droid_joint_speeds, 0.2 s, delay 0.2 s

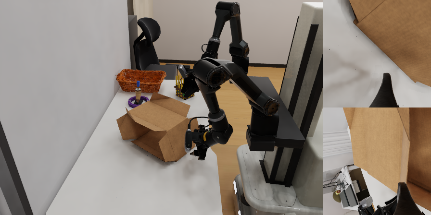R joints 50 113 -42 -4 -34 87, 285 44 196, 50 66 -56, -34 -45 -83, 35. L joints 28 137 -22 59 -55 -34, 240 266 55, 44 -52 -73, 2 -81 59, 61. Camera 276 1183 758, 9 -87 -49, -99 -11 0

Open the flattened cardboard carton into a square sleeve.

[0.00, 0.00, 0.00, 0.00, 0.00, 0.00, 0.64, 0.00, 0.02, 0.00, -0.01, -0.01, 0.01, 0.38]
